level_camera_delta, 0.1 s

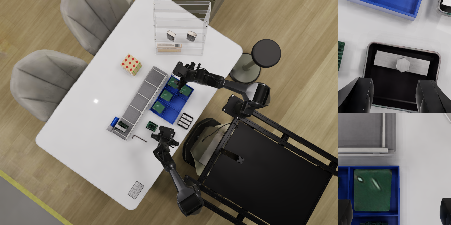R 62 1024 258, -40 88 26, 51 -2 86, 69. L -18 1103 -77, 8 95 29, 95 1 -31, 32. Camera 1187, 0 100 5, 100 0 0

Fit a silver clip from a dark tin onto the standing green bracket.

R500500500500500500501 L515506504499511491499
